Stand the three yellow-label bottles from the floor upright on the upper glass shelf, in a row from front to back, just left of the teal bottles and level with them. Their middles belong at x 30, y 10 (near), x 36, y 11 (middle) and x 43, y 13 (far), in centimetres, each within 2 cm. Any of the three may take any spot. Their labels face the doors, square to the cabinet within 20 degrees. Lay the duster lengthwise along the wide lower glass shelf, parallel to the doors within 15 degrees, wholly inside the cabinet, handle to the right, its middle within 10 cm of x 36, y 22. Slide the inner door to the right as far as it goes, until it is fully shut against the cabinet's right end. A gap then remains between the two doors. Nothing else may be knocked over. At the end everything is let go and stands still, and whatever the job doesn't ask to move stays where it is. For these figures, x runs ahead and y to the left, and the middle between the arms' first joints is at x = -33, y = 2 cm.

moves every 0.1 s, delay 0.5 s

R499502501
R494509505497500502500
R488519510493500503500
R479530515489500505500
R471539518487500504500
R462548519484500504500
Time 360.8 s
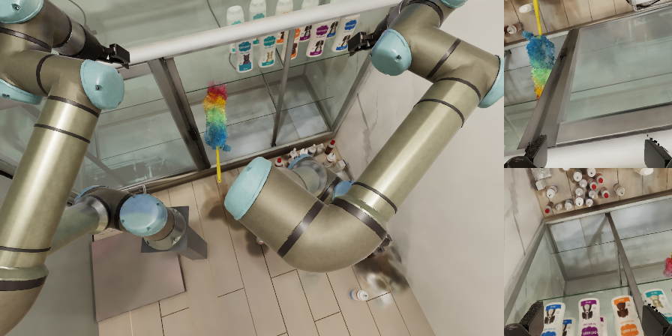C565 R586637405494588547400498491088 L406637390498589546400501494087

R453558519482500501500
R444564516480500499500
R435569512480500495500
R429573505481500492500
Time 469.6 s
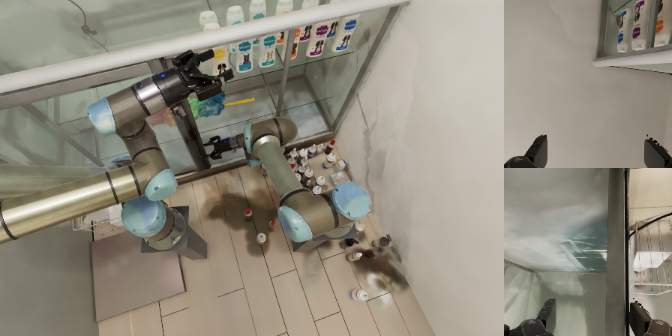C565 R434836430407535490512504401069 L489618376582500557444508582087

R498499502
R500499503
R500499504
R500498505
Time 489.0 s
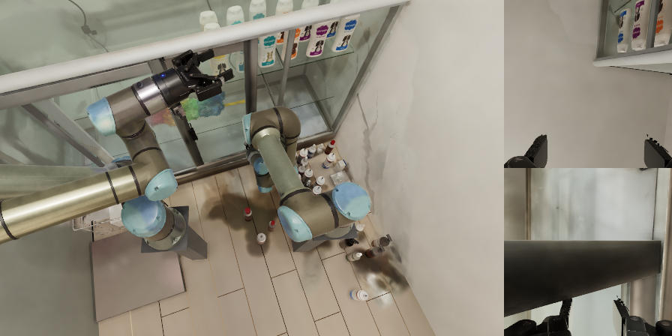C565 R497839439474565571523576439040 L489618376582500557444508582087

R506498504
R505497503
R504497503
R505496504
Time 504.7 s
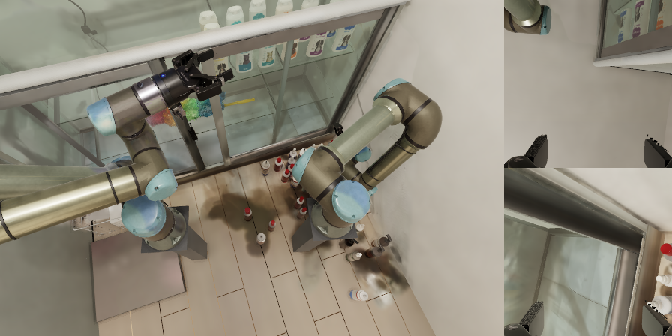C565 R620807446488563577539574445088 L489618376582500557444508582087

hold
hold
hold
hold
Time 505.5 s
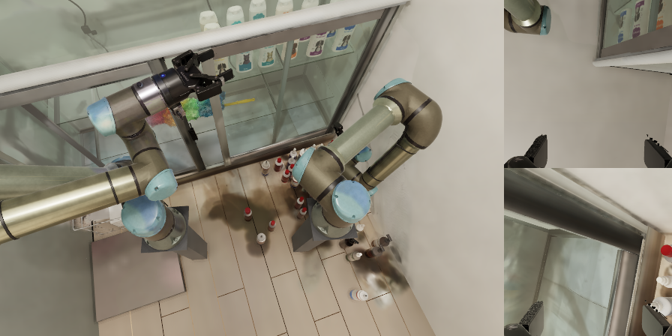C565 R620806446488563577539574445088 L489618376582500557444508582087

hold
hold
hold
hold
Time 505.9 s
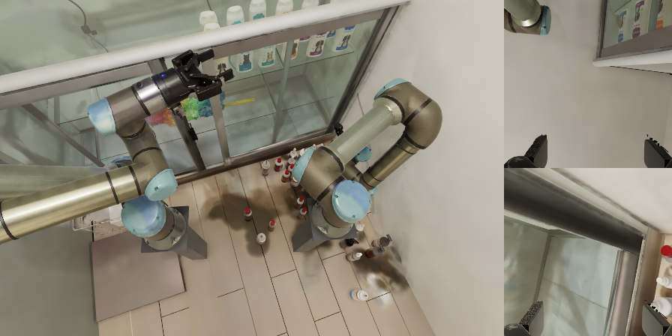C565 R620806446489563577539574445088 L489618376582500557444508582087

done
